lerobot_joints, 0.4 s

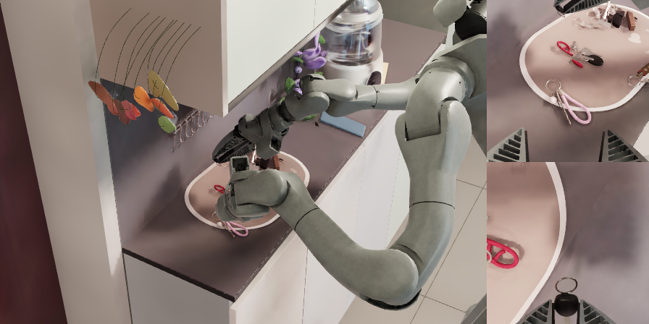R joints -36 -29 -43 -110 -76 -12 57, 600 -19 116, 69 24 -68, 49 53 69, 18. L joints 83 52 -26 -136 -25 51 -48, 403 218 183, 43 -54 -73, -78 -62 0, 61. Camera -296 1349 1327, 41 -68 -60, -86 -51 0
{"right_j1.pos": -36.0, "right_j2.pos": -28.8, "right_j3.pos": -42.9, "right_j4.pos": -110.1, "right_j5.pos": -76.2, "right_j6.pos": -11.9, "right_j7.pos": 57.5, "right_grip.pos": 15, "left_j1.pos": 82.6, "left_j2.pos": 52.3, "left_j3.pos": -26.0, "left_j4.pos": -135.9, "left_j5.pos": -25.4, "left_j6.pos": 51.0, "left_j7.pos": -48.1, "left_grip.pos": 50}

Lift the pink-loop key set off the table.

{"right_j1.pos": -45.3, "right_j2.pos": -10.2, "right_j3.pos": -37.7, "right_j4.pos": -111.8, "right_j5.pos": -78.9, "right_j6.pos": -38.5, "right_j7.pos": 56.0, "right_grip.pos": 12, "left_j1.pos": 82.6, "left_j2.pos": 52.3, "left_j3.pos": -26.0, "left_j4.pos": -135.9, "left_j5.pos": -25.4, "left_j6.pos": 51.0, "left_j7.pos": -48.1, "left_grip.pos": 50}
